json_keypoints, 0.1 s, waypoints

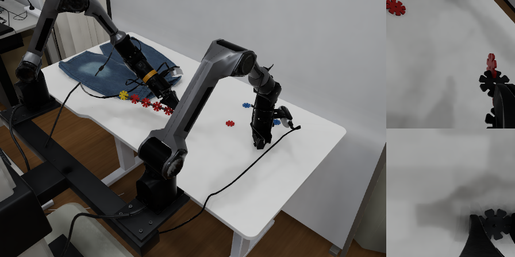R 420 -324 12, 1 -1 -100, -66 -75 0, 31. L 279 -87 112, 7 -83 -56, -74 -42 53, 2. Camera -344 -717 794, 56 51 -66, 67 -74 0
{"right": {"points": [419.5, -323.1, 132.3, 437.0, -304.7, 12.3, 403.8, -342.9, 12.3]}, "left": {"points": [269.9, 12.0, 178.8, 270.8, -91.8, 117.6, 286.7, -82.7, 106.2]}}

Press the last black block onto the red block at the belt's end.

{"right": {"points": [391.3, -307.6, 183.9, 398.4, -294.7, 64.4, 383.4, -308.0, 63.8]}, "left": {"points": [259.6, 5.7, 184.9, 259.1, -94.8, 118.6, 275.9, -87.5, 110.5]}}
